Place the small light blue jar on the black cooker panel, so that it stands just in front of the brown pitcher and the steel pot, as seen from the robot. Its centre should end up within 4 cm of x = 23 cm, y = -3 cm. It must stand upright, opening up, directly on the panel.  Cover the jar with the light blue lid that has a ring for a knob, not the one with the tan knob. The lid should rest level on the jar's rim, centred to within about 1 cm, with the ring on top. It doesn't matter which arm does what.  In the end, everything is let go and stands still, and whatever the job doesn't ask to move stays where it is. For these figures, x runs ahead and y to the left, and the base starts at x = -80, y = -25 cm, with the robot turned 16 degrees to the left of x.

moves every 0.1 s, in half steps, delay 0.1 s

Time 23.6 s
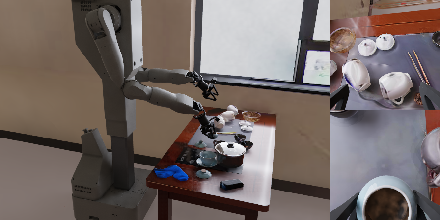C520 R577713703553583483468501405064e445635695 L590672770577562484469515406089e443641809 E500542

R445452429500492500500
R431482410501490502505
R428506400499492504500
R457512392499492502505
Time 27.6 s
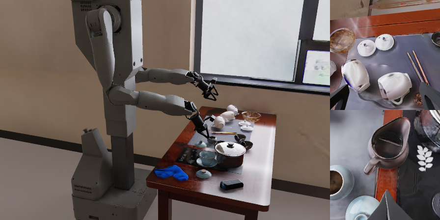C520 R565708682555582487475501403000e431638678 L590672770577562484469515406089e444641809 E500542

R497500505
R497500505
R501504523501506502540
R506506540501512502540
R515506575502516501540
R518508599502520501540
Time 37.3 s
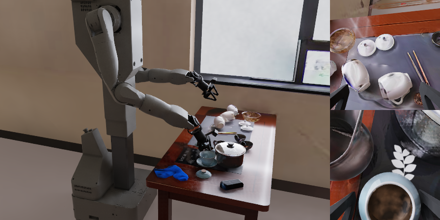C520 R567724665555583490482501402079e440633665 L590672770577562484469515406089e443641809 E500542

R499500496
R496500495
R498498494
R498498494
R499498496
R497500497
R496500495
R499498496
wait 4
R492486500
R484474503
R476456503
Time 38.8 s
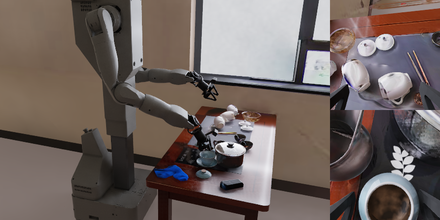C520 R567720665555583490482500402079e436633664 L590672770577562484469515406089e443641809 E500542

R462454505
R455454530
R452458556
R459480586502498501495
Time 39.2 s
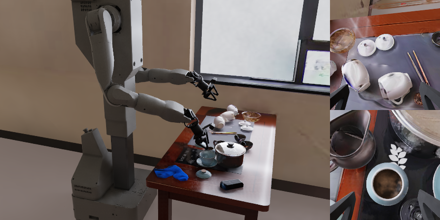C520 R561712668555582488480499402079e429635663 L590672770577562484469515406089e443641809 E500542

R469500605502498501495
R476510601502500501490
R482508599502498501490
R487502575502498499490
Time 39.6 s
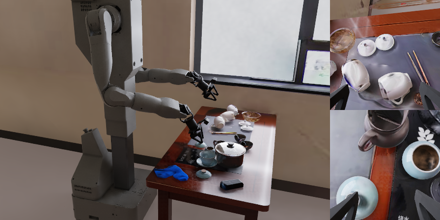C520 R555714689554584490482500402065e424638671 L590672770577562484469515406089e443641809 E500542

R492500557502500499490
R495498537500500500490
R496498528500500500490
R498498515500500500492
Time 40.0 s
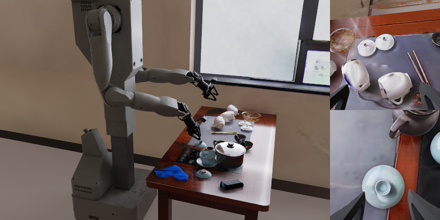C520 R554714695554584490482500402051e423639675 L590672770577562484469515406089e443641809 E500542

R500498508500500500495
R501496502
R500496500
R501496502
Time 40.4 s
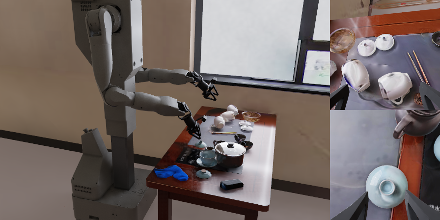C520 R554714696554584490482500402046e424639676 L590672770577562484469515406089e443641809 E500542

hold
R500496500
R500496500
R501496502
R500496500
R500496500
R500496500
R500496500
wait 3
R501508502
R502518501
R507526502
R511526501
R515516500
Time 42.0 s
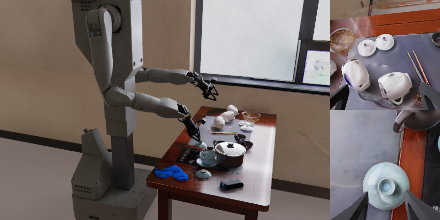C520 R554720696553584490481500402046e425639677 L590672770577562484469515406089e443641809 E500542

R516508499
R513504500
R511504503
R507500504499500498495
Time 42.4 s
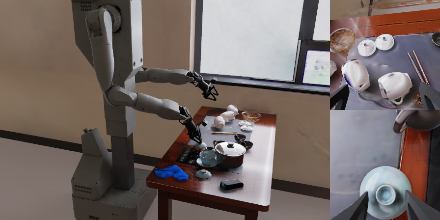C520 R556722695554584490481500402046e427639677 L590672770577562484469515406089e443641809 E500542

R505496503499500498495
R503494503502500499490
R501496502502500499490
R501496502500500500490
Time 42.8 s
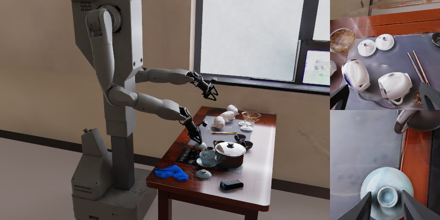C520 R556722695554583490481500402032e428639678 L590672770577562484469515406089e443641809 E500542

R501496502500500500490
R502496501502500499490
R502496501502500499490
R501498502500500500490
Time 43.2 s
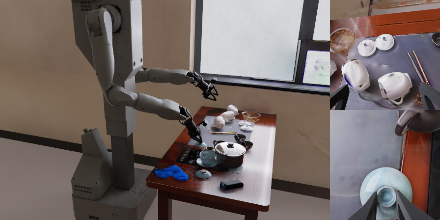C520 R556722695554583490481500402024e428639678 L590672770577562484469515406089e443641809 E500542

R501498502500500500495
R502496501500500500495
R502496501502500499495
R502496501502500499505
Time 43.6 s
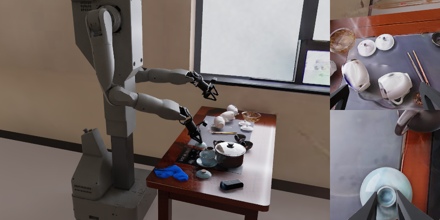C520 R556722695555583490481500402024e427639677 L590672770577562484469515406089e443641809 E500542

R501498502
hold
hold
R502496501
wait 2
R500490500
R499480498
R502468493
R503456491
R506446471
R510438457
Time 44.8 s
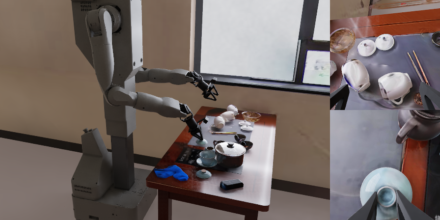C520 R558714695555583491482501402024e427638675 L590672770577562484469515406089e443641809 E500542

R516450435
R521464416
R522480420
R520488429
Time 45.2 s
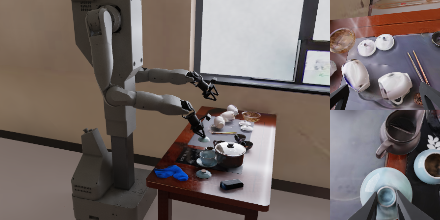C520 R561707681555583490481501402024e427637669 L590672770577562484469515406089e443641809 E500542

R515494452
R508496466
R505496482e508488479
R501496491e505490484
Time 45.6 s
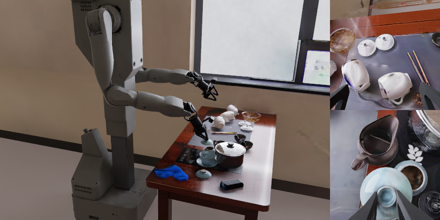C520 R562708677554584491482502402024e429636665 L590672770577562484469515406089e443641809 E500542

R501492491
R503490491
R502492493
R502492493
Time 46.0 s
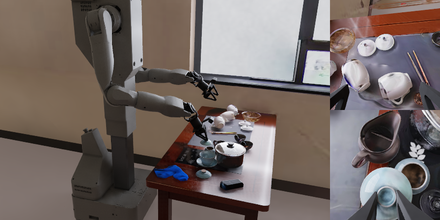C520 R562708677554584491482501402024e429635664 L590672770577562484469515406089e443641809 E500542

R502492493
R502494493
R503494495
R501496498
R502496499
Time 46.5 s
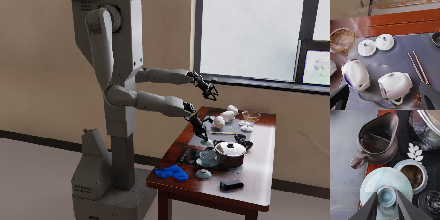C520 R563708676554583491481501402024e430635663 L590672770577562484469515406089e443641809 E500542

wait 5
R503498489
R506498477
R512498463
R514500450
R512502450
R511504459
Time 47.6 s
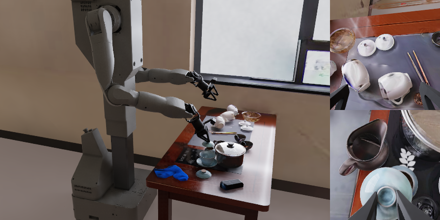C520 R565708667554583490481501402024e432633661 L590672770577562484469515406089e443641809 E500542

R506510477
R503514489e510490486
R499512498e509490489
R499508498
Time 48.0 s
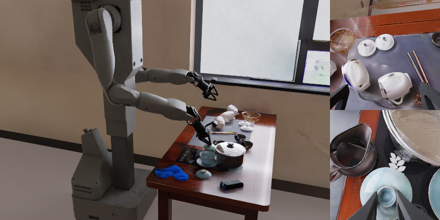C520 R565711666554583490482501402024e433632659 L590672770577562484469515406089e443641809 E500542

R500504494
R501502498
hold
hold
